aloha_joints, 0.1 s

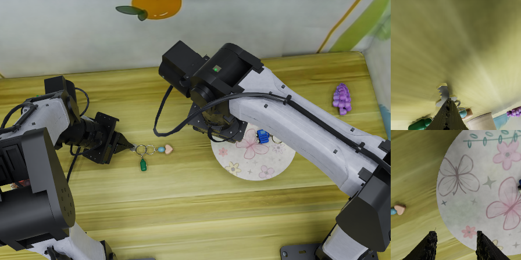R joints 44 102 94 -80 9 69, 257 -19 154, 13 -9 -99, -43 -90 3, 35. L joints 11 104 56 -47 35 -48, 285 182 16, 3 -59 -81, 86 -40 33, 0. Camera -10 52 834, 36 -3 -93, -8 -100 0
[0.184, 1.808, 0.971, -0.815, 0.619, -0.838, 0.00, 0.764, 1.779, 1.636, -1.397, 0.161, 1.200, 0.38]

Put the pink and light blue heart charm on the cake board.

[0.186, 1.815, 0.955, -0.813, 0.589, -0.840, 0.00, 0.804, 1.813, 1.702, -1.362, 0.147, 0.976, 0.37]
